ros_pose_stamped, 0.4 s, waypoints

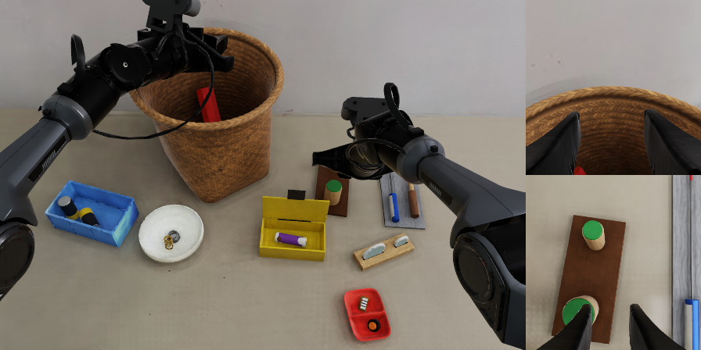R 499 -182 102, 46 0 -89, -3 -100 -2, 24. L 607 71 299, 84 -45 -31, -47 -88 2, 42. Camera -15 -27 723, 63 1 -78, 2 -100 0
right_pose: {position: {x: 0.4989, y: -0.1821, z: 0.1024}, orientation: {x: -0.971, y: 0.015, z: -0.237, w: 0.004}}
right_gripper: {position: 0.0238}
left_pose: {position: {x: 0.6069, y: 0.0710, z: 0.2991}, orientation: {x: 0.787, y: -0.189, z: 0.568, w: 0.150}}
left_gripper: {position: 0.0420}

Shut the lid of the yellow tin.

right_pose: {position: {x: 0.4779, y: -0.0851, z: 0.1492}, orientation: {x: -0.969, y: 0.036, z: -0.243, w: -0.006}}
right_gripper: {position: 0.0000}
left_pose: {position: {x: 0.6071, y: 0.0760, z: 0.2993}, orientation: {x: 0.784, y: -0.185, z: 0.574, w: 0.148}}
left_gripper: {position: 0.0434}
